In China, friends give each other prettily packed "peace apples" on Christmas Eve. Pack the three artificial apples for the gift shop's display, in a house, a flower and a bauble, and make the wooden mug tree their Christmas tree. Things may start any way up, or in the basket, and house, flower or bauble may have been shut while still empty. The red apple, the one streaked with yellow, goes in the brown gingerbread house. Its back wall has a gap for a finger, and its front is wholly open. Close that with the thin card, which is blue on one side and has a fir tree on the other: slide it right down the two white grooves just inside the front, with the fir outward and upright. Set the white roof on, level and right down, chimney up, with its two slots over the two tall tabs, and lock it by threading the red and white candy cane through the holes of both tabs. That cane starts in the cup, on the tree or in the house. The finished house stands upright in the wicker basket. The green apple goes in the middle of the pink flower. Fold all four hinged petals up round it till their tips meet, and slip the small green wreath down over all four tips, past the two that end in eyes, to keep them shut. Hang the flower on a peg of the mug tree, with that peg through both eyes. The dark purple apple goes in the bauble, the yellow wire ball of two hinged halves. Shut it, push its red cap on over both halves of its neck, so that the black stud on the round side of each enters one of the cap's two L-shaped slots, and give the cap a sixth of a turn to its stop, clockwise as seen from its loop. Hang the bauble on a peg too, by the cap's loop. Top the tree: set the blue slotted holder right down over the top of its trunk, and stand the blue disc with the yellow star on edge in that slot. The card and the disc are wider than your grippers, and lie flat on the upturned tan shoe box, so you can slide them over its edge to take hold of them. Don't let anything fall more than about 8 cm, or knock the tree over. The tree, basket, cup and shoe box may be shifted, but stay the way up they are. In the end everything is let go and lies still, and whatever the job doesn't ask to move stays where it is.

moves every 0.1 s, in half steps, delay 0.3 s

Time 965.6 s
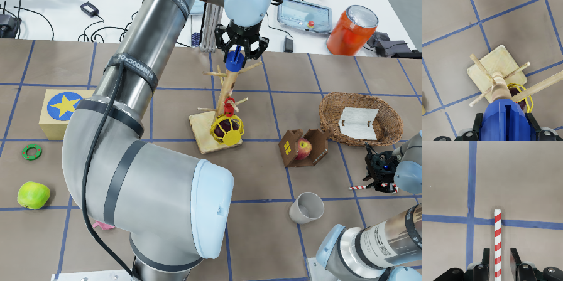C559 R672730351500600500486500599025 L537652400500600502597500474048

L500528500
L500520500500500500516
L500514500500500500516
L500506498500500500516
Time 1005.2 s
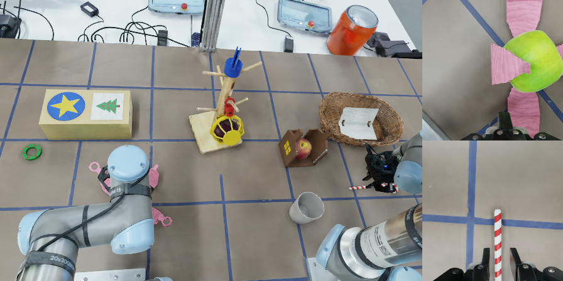C559 R672730351500600500486500599025 L478717310498600497556504583000

L532512472
L532512472
L534512472
L536514470496500502500
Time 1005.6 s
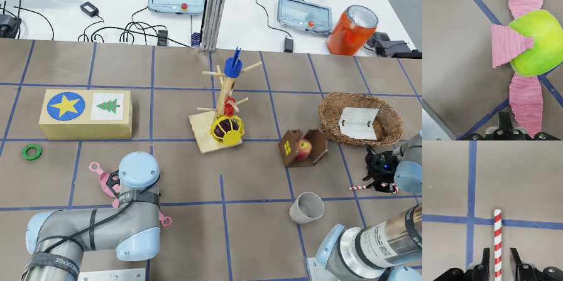C559 R672730351500600500486500599025 L483718307497600496556505582001

L538514470
L538514468
L538514468496500502500
L538514468
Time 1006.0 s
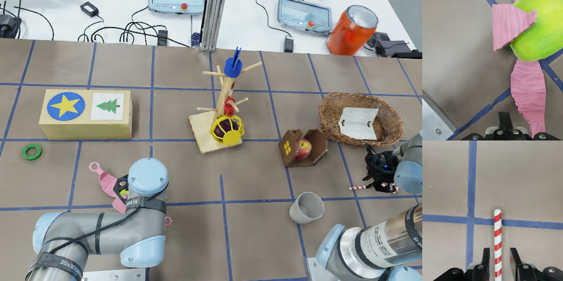C559 R672730351500600500486500599025 L487719304496600495556506582001

L532512472
L532512472498500502500
L534512472
L536514472498498502500
